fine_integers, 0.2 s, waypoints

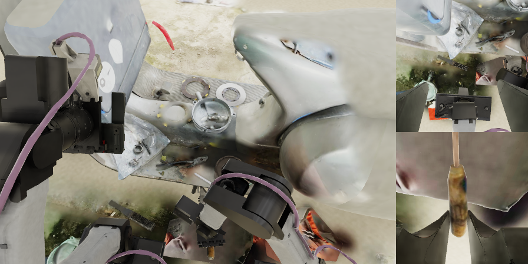R 95 5 -142, 16 0 -99, 23 -97 4, 22. L 144 245 349, 71 7 -70, 10 -100 0, 87. Camera -116 6 811, 54 10 -84, 18 -98 0
9531,546,-14167,30846,3732,2540,2163,14435,24468,34945,-28639,-1422,-11929,8700

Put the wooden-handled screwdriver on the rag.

10414,-890,-15546,30612,1213,2519,0,14454,24457,34964,-28641,-1411,-11933,8700
